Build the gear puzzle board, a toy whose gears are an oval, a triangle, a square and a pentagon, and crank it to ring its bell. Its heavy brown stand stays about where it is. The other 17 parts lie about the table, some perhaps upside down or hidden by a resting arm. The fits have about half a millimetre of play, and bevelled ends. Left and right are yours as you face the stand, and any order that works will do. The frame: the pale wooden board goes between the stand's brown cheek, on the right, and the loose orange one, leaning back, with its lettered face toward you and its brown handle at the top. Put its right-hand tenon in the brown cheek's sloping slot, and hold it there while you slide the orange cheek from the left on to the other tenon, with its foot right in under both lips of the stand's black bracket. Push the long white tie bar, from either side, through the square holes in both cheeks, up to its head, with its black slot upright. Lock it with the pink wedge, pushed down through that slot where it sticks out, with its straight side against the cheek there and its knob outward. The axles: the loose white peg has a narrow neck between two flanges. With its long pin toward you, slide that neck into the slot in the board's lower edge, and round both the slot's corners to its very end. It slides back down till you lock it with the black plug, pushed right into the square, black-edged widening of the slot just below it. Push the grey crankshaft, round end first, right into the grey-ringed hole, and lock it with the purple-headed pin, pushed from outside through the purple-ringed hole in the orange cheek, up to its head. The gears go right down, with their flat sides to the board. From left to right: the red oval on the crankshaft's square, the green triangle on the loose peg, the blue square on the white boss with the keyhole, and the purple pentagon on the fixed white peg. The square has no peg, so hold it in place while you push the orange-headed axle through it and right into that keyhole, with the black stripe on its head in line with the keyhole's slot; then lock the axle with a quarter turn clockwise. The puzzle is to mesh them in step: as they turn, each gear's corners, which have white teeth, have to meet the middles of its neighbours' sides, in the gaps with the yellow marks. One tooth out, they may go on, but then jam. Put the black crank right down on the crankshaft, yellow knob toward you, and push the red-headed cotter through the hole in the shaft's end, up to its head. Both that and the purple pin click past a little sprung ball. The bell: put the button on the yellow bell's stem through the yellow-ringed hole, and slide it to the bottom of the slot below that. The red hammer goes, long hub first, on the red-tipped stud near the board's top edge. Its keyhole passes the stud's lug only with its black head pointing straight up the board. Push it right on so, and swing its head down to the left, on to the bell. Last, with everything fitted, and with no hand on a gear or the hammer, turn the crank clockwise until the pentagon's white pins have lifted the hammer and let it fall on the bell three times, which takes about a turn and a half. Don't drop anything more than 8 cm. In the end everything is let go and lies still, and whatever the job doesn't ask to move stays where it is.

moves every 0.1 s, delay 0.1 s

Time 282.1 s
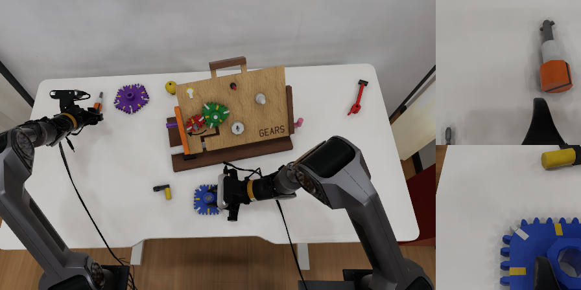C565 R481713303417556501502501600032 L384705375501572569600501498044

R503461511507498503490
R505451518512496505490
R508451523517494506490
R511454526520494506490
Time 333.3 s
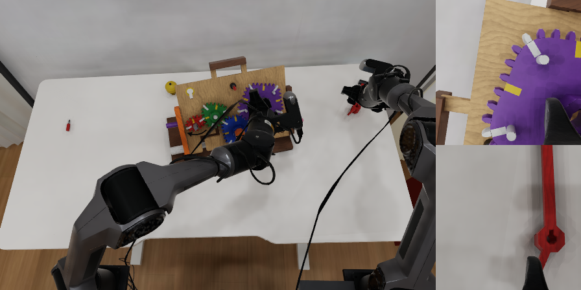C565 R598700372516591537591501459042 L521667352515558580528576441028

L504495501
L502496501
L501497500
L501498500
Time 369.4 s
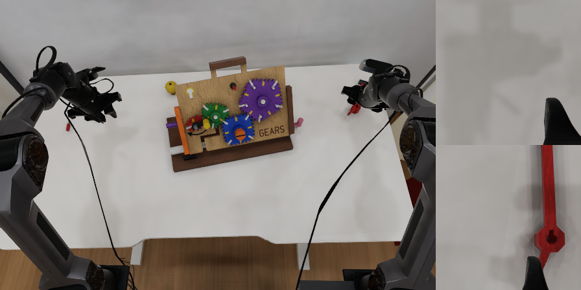C565 R598700372516591537591501459042 L409685357508599514595488529028

L460515504499503503500
L454517505499504504500
L463513502499503503500
L462513502499503503500
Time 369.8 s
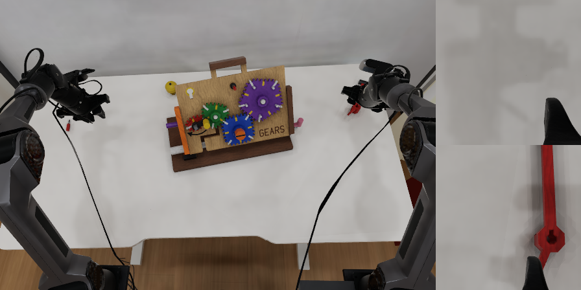C565 R598700372516591537591501459042 L397689360506599515596490525028

L459515503499504503500
L454517504500505503500
L464514501499503502500
L462514500500504503500
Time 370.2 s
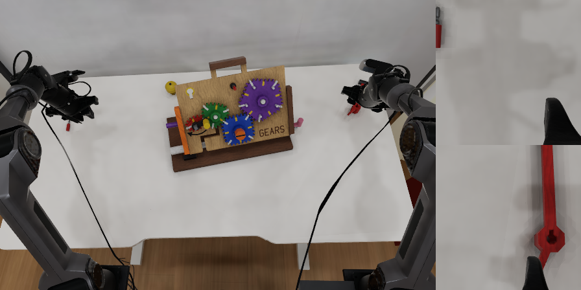C565 R598700372516591537591501459042 L386693362504599516598493520028

L459515501500505504500
L454517502500506504500
L464514499499504503500
L466513496499503503500
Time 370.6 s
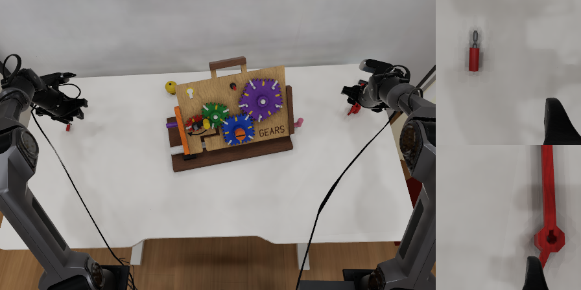C565 R598700372516591537591501459042 L376696364502598518599496514028

L468513495499503503500
L468513496499504503500
L470512496499503502500
L477510494
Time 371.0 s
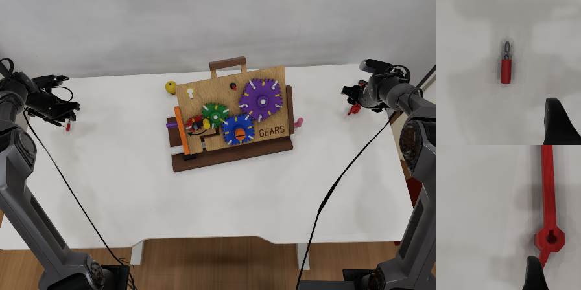C565 R598700372516591537591501459042 L370699365500598518599498510028

L481508494
L481508493499501501500
L482508494
L482508494
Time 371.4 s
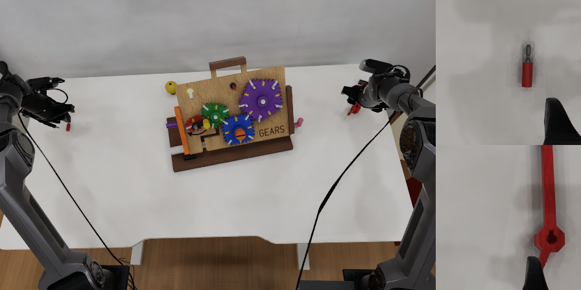C565 R598700372516591537591501459042 L366700365499598518600499507028

L482508494499500501500
L482508494
L483508494499501501500
L486507494
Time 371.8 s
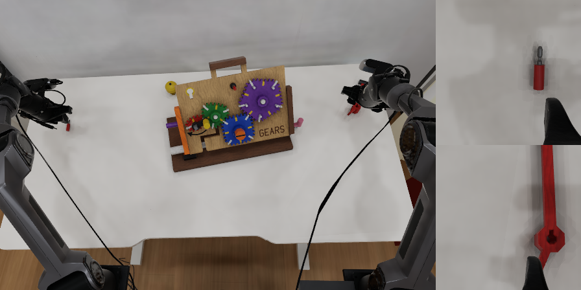C565 R598700372516591537591501459042 L363701365499598519600500506028

L489506493
L490505494
L491505494
L491504494
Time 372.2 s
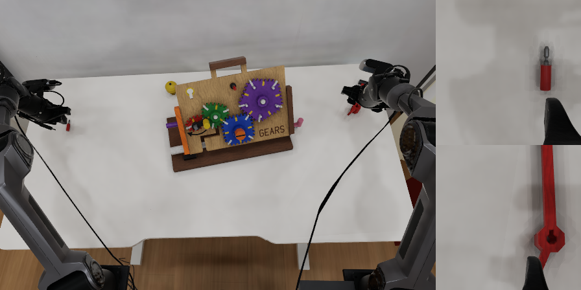C565 R598700372516591537591501459042 L362702365498598519600501505028

L491504494
L492504494
L495503496
L498501498
hold
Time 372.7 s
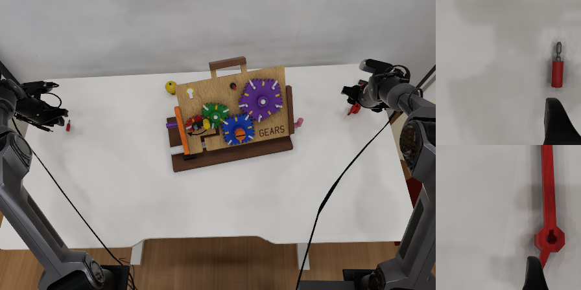C565 R598700372516591537591501459042 L360703363498598518600501506028

hold
hold
L502511503
L503519505500502500500
L504521505
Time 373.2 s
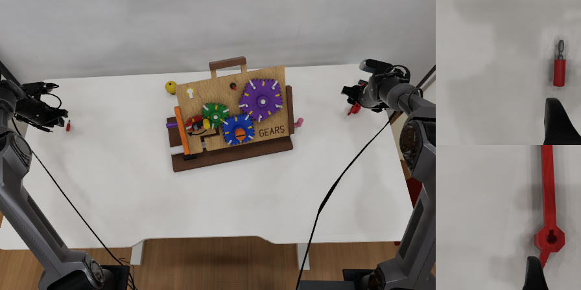C565 R598700372516591537591501459042 L360706363499599517600500506028

L503519508
L502515510
L501512510503501501500
L501510509503501501500
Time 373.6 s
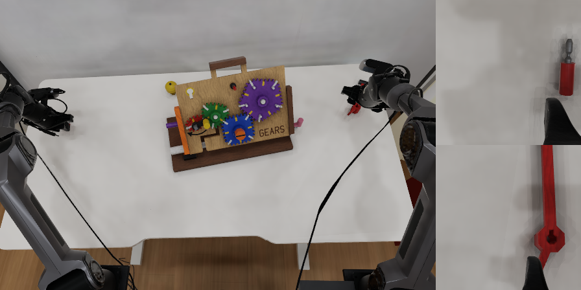C565 R598700372516591537591501459042 L360712363500599516600500505028

L501508508
L501507508
L501507508
L501507508
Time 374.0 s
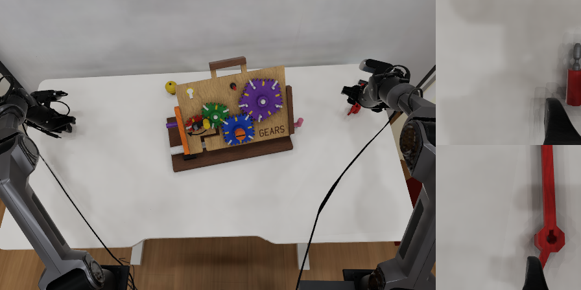C565 R598700372516591537591501459042 L360715364499599516600500504028

L502506508
L502503508
L502501507
L502499507
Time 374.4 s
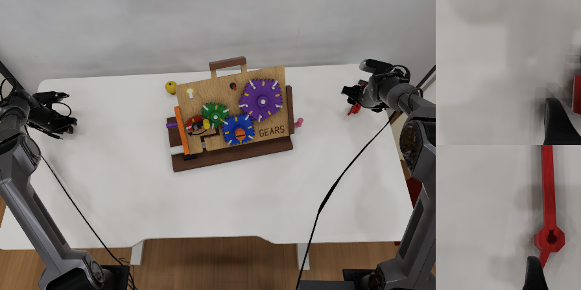C565 R598700372516591537591501459042 L360717364499599516600500504028

L503499507
L503499507
L503499507
L502499505502500500472
L502499504501500500472
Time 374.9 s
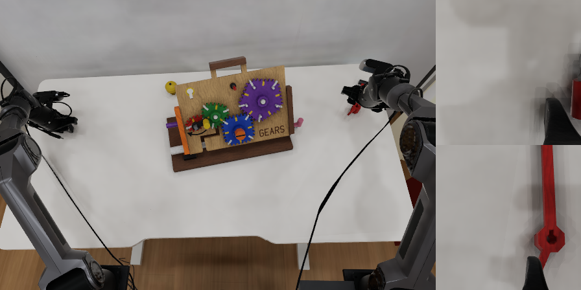C565 R598700372516591537591501459042 L360717365499598517600501504013

L501500502501500500487
L501500501500500500492
L500500500500499500492
L500500499500499500492
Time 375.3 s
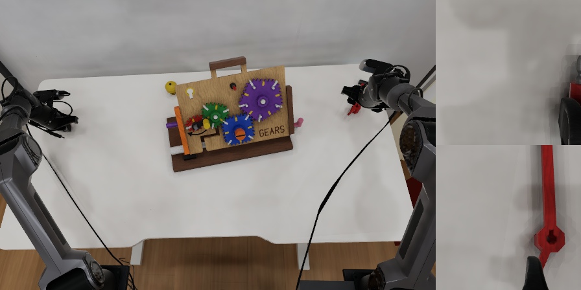C565 R598700372516591537591501459042 L360717366499598518600501504009

hold
hold
hold
hold
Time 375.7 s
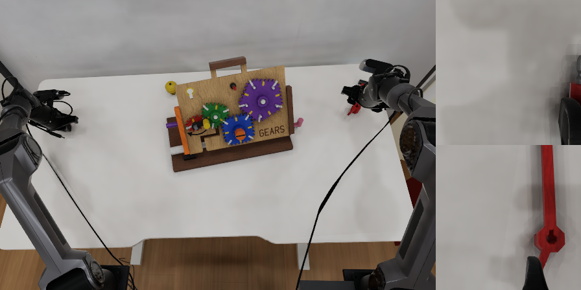C565 R598700372516591537591501459042 L360717366498598518600501504009

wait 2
L501487499
L503475499
L520466500505505498492
L536461502509509497492
L545470499512510498492
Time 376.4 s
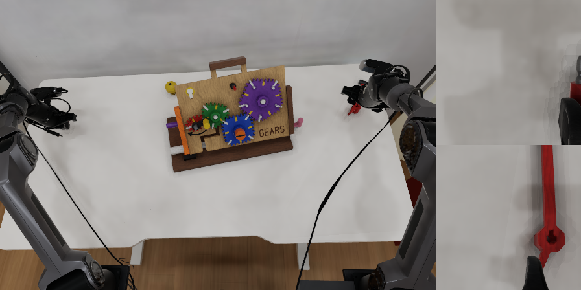C565 R598700372516591537591501459042 L365709364501598521600498502009

L546479499513509500492
L543485497513507502492
L528489499510505502492
L526487498510505504492
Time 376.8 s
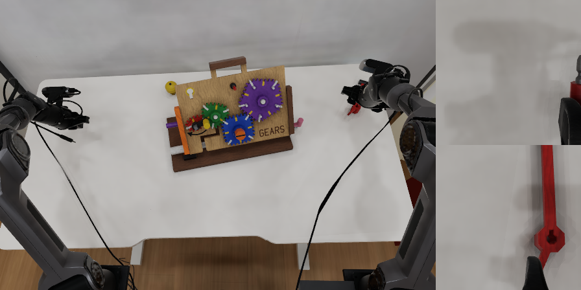C565 R598700372516591537591501459042 L380704362505594533600498493009

L529485495511505506492
L535483493512506507492
L526486497509505506492
L526485498508505507492
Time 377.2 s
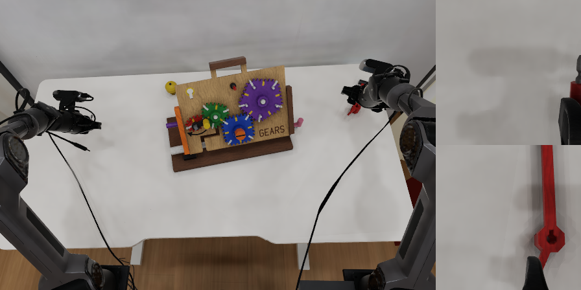C565 R598700372516591537591501459042 L391700359502591542599504487009

L529483497509506509492
L536481495509507510492
L527485497507506508492
L526485497507506508492
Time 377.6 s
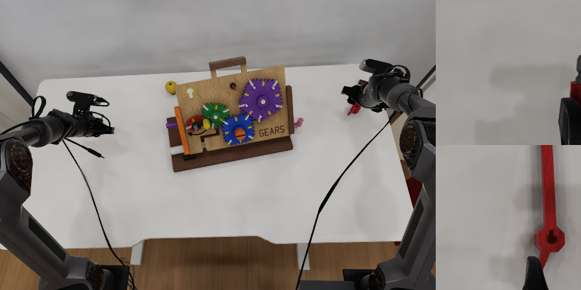C565 R598700372516591537591501459042 L400696356498587548598512482009

L528483495507507509492
L535481493508509511492
L526485496506507508492
L526485497506507508492
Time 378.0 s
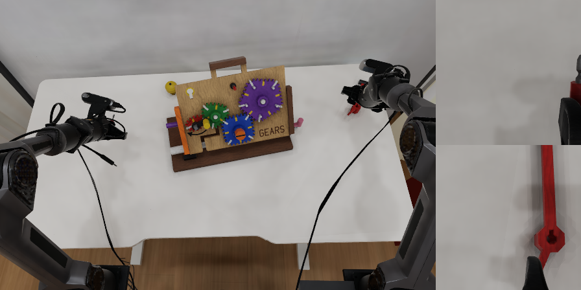C565 R598700372516591537591501459042 L411692353494583556594524475009

L529483495507508509492
L536481493508510510492
L524486496506507507492
L524487495506507507492
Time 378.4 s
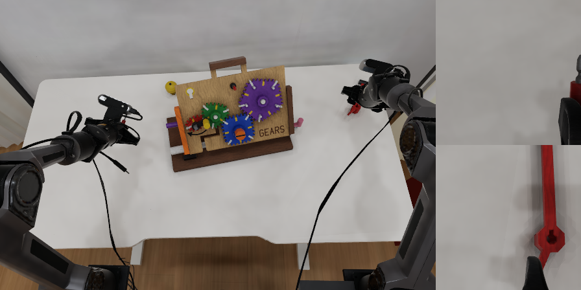C565 R598700372516591537591501459042 L422687350493578562589534468009

L528486493506509509492
L534485492507510510492
L537486490506511511492
L537486490506511511492
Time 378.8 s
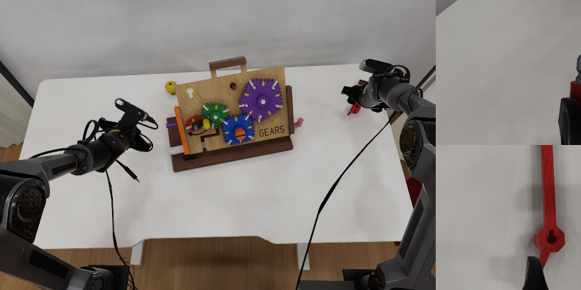C565 R598700372516591537591501459042 L432684347493574567581544461009

L535487490506511511492
L535488490506511510492
L537488490506511510492
L538488490506511509492
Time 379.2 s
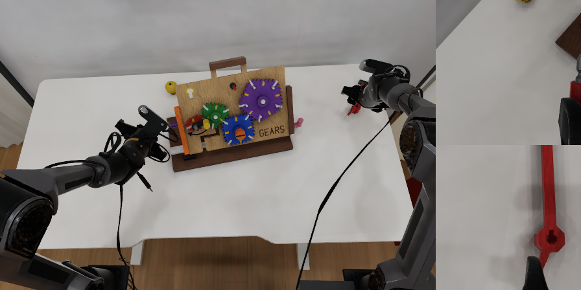C565 R598700372516591537591501459042 L445681342494569573570555454009

L537489489506511509492
L533490489506510508492
L528491490505509507492
L522493492505507506492
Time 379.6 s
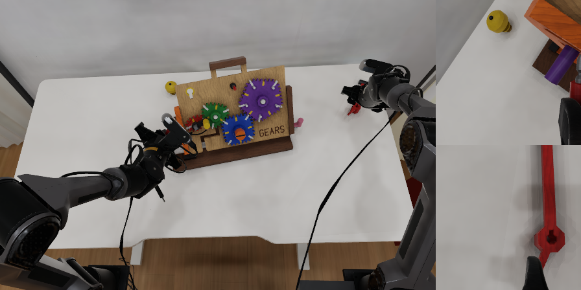C565 R598700372516591537591501459042 L456678338498564577558564449009

L516494495504505505492
L513498498503505505492
L511501500502505504492
L510503501502504504492
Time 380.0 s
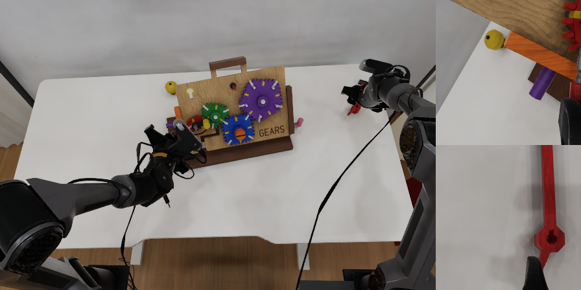C565 R598700372516591537591501459042 L461677336499561579553568449009

L511503502502504504492
L512503503503504504492
L512502504503505503492
L513501505503505503492
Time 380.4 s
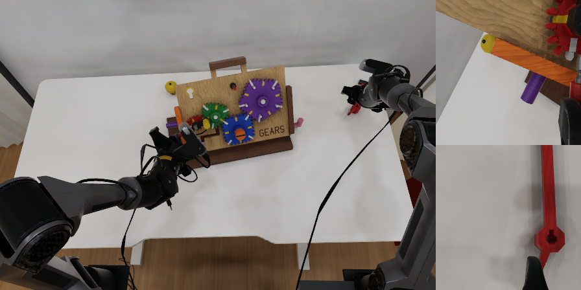C565 R598700372516591537591501459042 L463679336499560580548570448009

L511499505503504501492
L508498505502502501492
L506498504
L505498504
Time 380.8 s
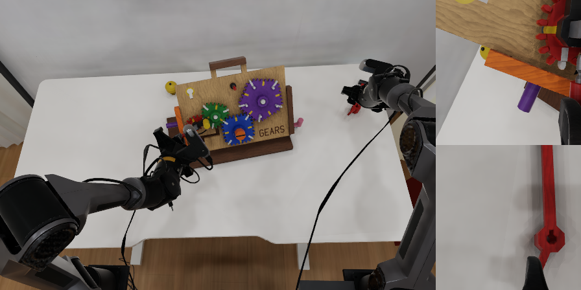C565 R598700372516591537591501459042 L465679336501559581546571448009

L504499504
L503499504
L503499503
L502499502
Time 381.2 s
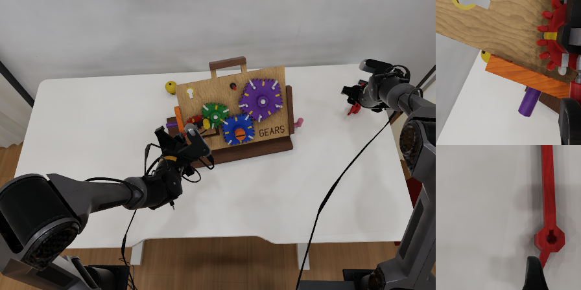C565 R598700372516591537591501459042 L465678337501558581546572448009

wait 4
L500501500
hold
L501500501
L502500501
L503499501
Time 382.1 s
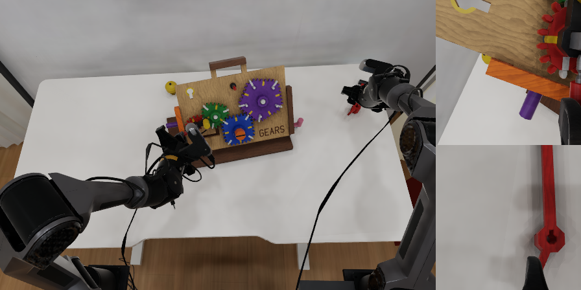C565 R598700372516591537591501459042 L466678337501558581546572448009

L503499501
L503500501
L503500501
L502500501
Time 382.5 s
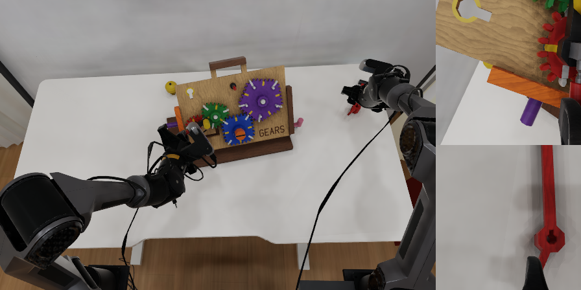C565 R598700372516591537591501459042 L467678338502557582545573448009

L502500501
L504499501499501500492
L506498501
L508497501500502500492
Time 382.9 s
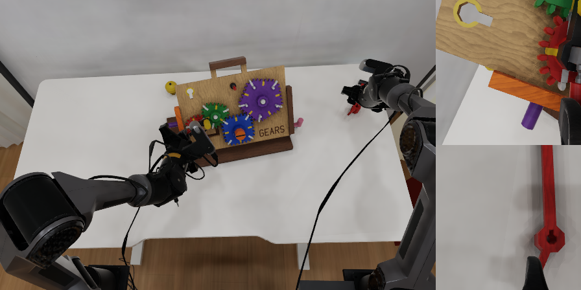C565 R598700372516591537591501459042 L468678338501557582544573448009

L510496502
L512496503500502500492
L512496503
L512495503
